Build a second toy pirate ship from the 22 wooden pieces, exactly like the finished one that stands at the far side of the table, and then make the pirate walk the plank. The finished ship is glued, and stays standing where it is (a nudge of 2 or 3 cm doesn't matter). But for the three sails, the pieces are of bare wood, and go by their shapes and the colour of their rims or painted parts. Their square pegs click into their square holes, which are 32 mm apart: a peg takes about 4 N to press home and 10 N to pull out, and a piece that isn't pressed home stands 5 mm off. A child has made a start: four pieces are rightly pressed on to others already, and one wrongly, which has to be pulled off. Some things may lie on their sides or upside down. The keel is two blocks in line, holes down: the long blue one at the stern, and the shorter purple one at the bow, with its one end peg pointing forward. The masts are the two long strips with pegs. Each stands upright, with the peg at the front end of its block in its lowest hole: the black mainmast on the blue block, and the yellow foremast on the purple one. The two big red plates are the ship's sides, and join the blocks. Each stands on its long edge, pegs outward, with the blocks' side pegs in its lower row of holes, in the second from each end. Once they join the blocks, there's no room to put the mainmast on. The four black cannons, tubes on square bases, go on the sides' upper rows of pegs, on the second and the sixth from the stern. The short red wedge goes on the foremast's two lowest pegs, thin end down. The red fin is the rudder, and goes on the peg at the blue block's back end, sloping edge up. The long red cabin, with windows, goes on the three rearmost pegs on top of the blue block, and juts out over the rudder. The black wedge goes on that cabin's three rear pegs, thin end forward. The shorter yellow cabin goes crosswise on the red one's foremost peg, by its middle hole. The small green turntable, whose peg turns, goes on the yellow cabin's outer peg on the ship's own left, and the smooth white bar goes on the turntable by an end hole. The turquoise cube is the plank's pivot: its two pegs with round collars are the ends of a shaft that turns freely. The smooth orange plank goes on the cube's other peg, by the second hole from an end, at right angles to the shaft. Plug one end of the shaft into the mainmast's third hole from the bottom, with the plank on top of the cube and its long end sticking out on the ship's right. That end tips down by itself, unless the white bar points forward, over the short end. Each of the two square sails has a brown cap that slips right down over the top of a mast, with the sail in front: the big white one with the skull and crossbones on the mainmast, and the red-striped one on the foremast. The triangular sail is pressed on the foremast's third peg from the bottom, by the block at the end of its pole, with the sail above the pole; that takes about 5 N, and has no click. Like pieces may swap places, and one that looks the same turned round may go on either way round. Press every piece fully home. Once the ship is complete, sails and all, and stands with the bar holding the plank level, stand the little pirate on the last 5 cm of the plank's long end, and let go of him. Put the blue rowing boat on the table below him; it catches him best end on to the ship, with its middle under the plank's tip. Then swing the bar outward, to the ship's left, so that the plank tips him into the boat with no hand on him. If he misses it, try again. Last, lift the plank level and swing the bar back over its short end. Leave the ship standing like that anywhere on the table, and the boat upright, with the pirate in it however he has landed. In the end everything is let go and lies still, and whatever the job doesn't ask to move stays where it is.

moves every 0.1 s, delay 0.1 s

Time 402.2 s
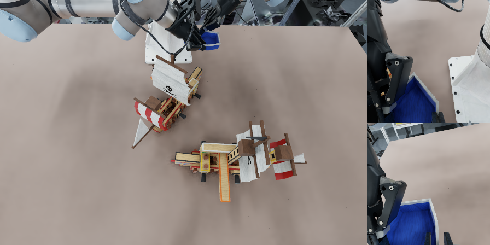C565 R527626393572569512502515401022 L522627414439578484494516599005

hold
hold
R499500500500500500478
R499500500500500500478
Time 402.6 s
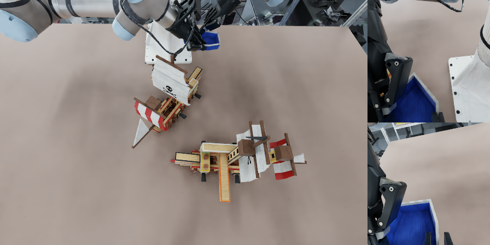C565 R527626393572569512502515401022 L522627414439578484494516599005

R499500500500500500478
hold
R499500500500500500490
R499500500500500500495
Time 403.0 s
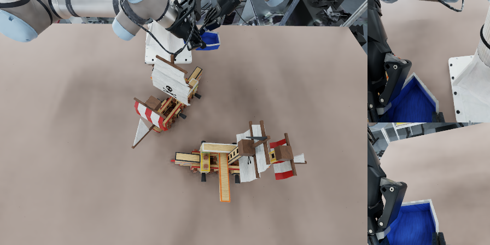C565 R527626394572568512502515401005 L522627414439578484494516599005

R499500500500500500495
R500500500500500500495
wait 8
L500500499500500500520
L500500499500500500520
L500500499500500500520
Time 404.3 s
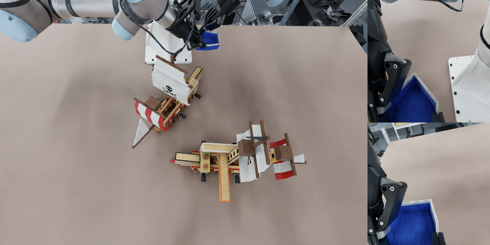C565 R527626394572568512502515401005 L522627414439578484494516599005

L500500500500500500520
L500500500500500500513
hold
hold
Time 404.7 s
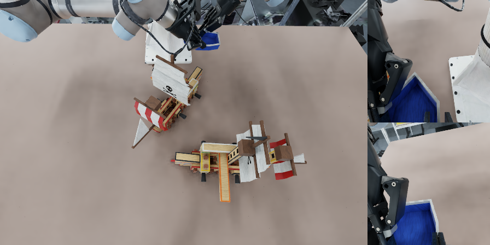C565 R527626393572568512502515401005 L522627414439578484494516599024

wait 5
L509488503
L517477505
L524469502497504498500
L528465498494507496500
R480500497501501499495 L520476484487517491500
R461501495 L511487471481525487500
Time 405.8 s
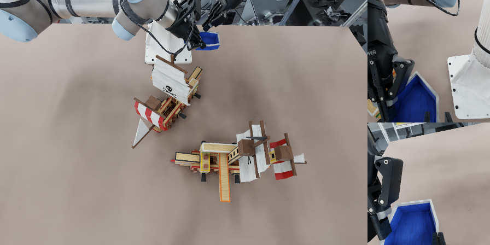C565 R527626393572568512502515401005 L526621414440578484497518598024

R434498491502502498495 L502499462476532483500
R414495488502502497495 L495507458474537481500
R401490487502502496495 L492511457473540480500
R393486486502502496495 L491514457473541479500
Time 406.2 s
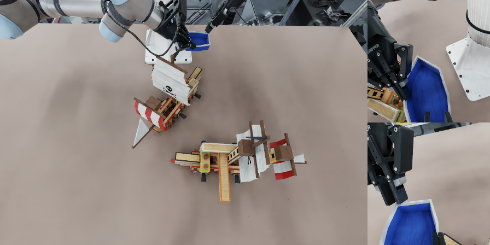C565 R510626391573567512501517401005 L528620405447583483528536589024

R392487478499504495495 L490515458474543479500
R392489470496506495495 L490515459475543479500
R393494463493509494495 L489516460477544479500
R393497458492510493495 L489516461478544478500
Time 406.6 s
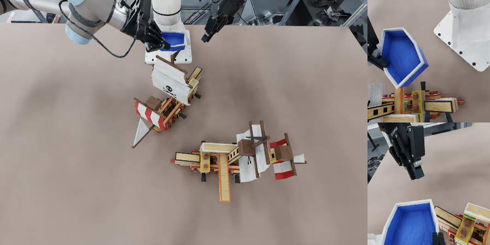C565 R488623387576564510499516401005 L525623397455587482559545567024

R394504456491512495495 L489516462479545478500
R395510456491514496495 L489516462480546478500
R406530455493516503495 L489516462481546478500
R416548454495518509495 L489517461482547478500
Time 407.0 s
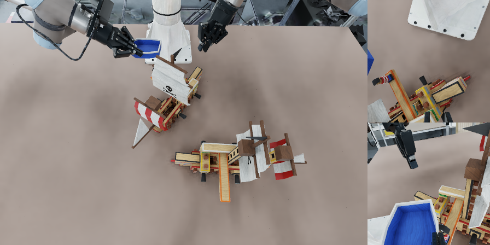C565 R460625375579561496488509401005 L522628387465592481588539526024

R433571455499521515495 L488517460483547477500
R447586456502522519495 L488518459485547477500
R469593465504523517495 L487519457486547477500
R487596474505523514495 L487519456488547477500
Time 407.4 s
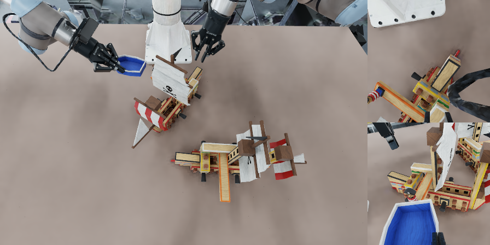C565 R444642365569570483471506405005 L519632377475595479596522484024

R520587492505522505495 L488518459490542480500
R546577507505521496495 L489516462492536483500
R562562521505519490495 L492511473495525488500
R569550530505517486495 L495507482497516492500
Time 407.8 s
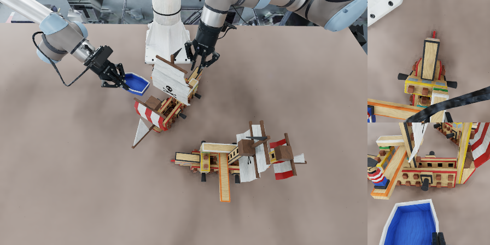C565 R450663363563573474454508412005 L516637368484596479587504451024

R558537526504512488495 L498504489498509496500
R545528520503509491495 L499502494499504498500
R532521510502505495495 L500501497
R522518502501503497495 L500500498
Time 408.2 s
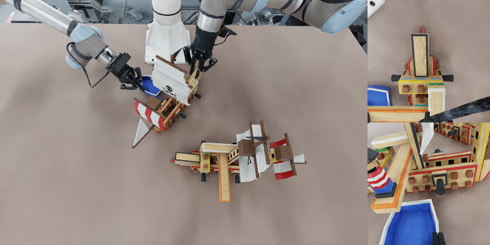C565 R463671369567568470446516417005 L516638365485597479584500445024

R514513499
R508508498
R504505499
R502502499
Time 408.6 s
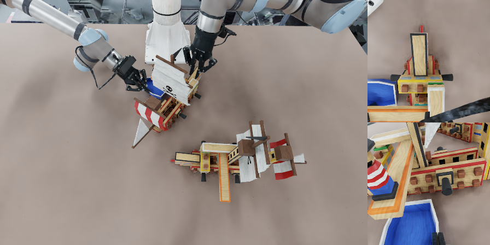C565 R467674368567567469445517418005 L515638365486597478583500445024

hold
hold
hold
hold
R500500500500500500516 L500500500500500500520
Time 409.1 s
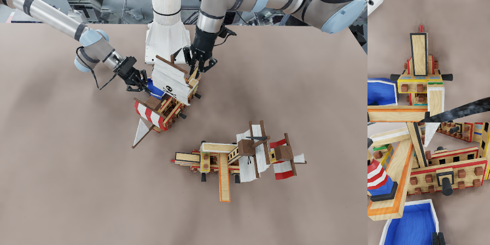C565 R467674368567567469445517418005 L516637365486597478584500445024

R500500500500500500516 L500500500500500500520
R500500500500500500516 L500500500500500500520
R500500500500500500516 L500500500500500500520
R500500500500500500506 L500500500500500500511
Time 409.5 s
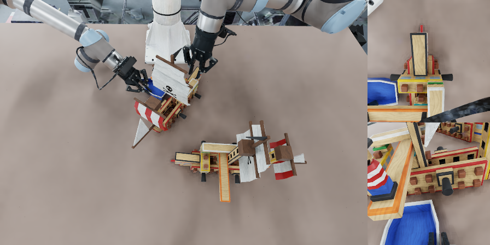C565 R467674368567567469445517418020 L516637365486597478584500445044

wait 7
R490491505 L501503501
R480481509 L501506502
R475475512505505497500 L502509503
R474473514509510495500 L501512504
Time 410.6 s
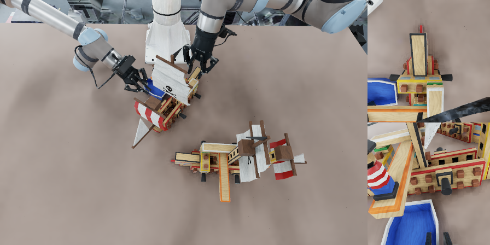C565 R465673369567567469445517418020 L516638365486597478584500445044

R479476513517519490500 L502516504
R484480513523526486500 L502518504
R488483512528531483500 L501519503
R491485512531534480500 L500520502
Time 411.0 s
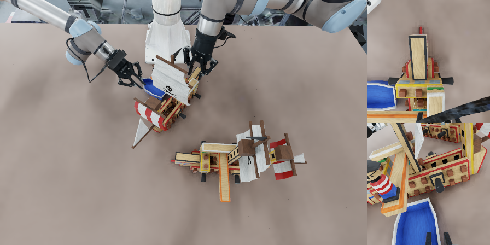C565 R459666372568566467435534432020 L516642366486597478584500445044

R493486512533536479500 L499520501
R495487512534536478500 L499519500
R496488511534536477500 L499518499
R496489511535536477500 L498517498
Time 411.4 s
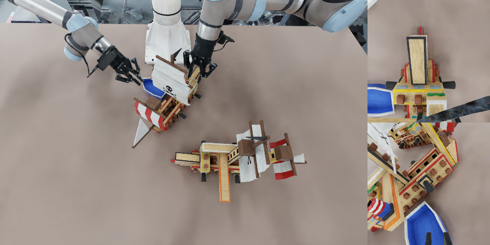C565 R458664375569563465428557461020 L516646366486597478584500445044

R496489511535535477500 L498515498
R496489511535535476500 L498514498
R496489511535534476500 L498510499
R497490511535534475500 L498507500
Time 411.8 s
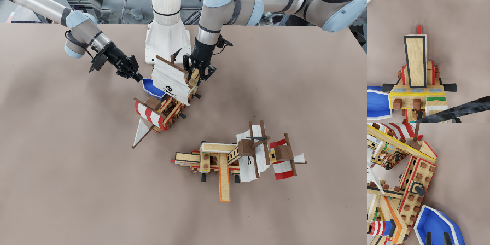C565 R457661378570560462438578507020 L516650365486597478584500445044

R497490511535534475500 L499504500
R497490510535533475500 L499502500
R497490510536533474500
R497490510536532474500
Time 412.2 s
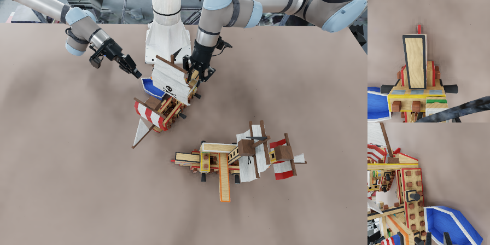C565 R456659380571557459462581546020 L516651365486597478584500445044

R497489511536532473500
R497489511536531473500
R497489511536531473500
R497489512536530472500
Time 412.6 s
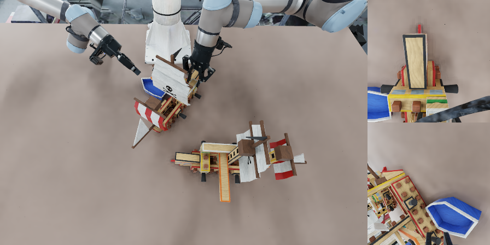C565 R456657382572554456491569571020 L516651365486597478584500445044

R497489512536530472500
R497489512536529472500
R497488513536529472500
R497488513536528472500
